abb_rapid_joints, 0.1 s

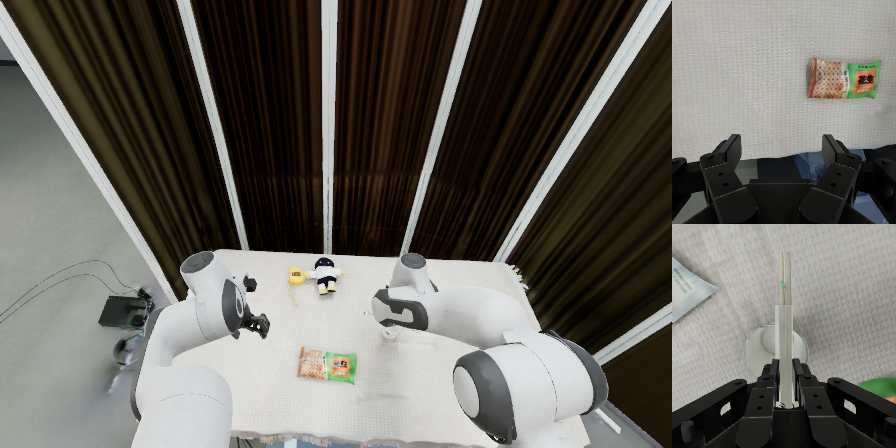R joints -1 12 14 -132 -3 143 79, 511 -130 126, -1 2 -100, -95 32 1, 12. L joints 20 -34 -5 -152 -14 114 -23, 343 301 293, 0 -17 -98, 0 -98 17, 70. Camera -45 60 1150, 70 3 -72, 6 -100 3
T_ROB_R: MoveAbsJ [-1.4,11.6,13.9,-132.1,-3.1,143.2,78.7], vmax, fine, tool0;
T_ROB_R: g_MoveTo 11.5;
T_ROB_L: MoveAbsJ [20.0,-34.3,-5.0,-152.0,-13.7,114.4,-23.1], vmax, fine, tool0;
T_ROB_L: g_MoveTo 70.2;

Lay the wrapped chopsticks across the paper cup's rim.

T_ROB_R: MoveAbsJ [-1.5,13.7,13.2,-129.7,-4.9,142.9,78.3], vmax, fine, tool0;
T_ROB_R: g_MoveTo 0.1;
T_ROB_L: g_MoveTo 69.7;
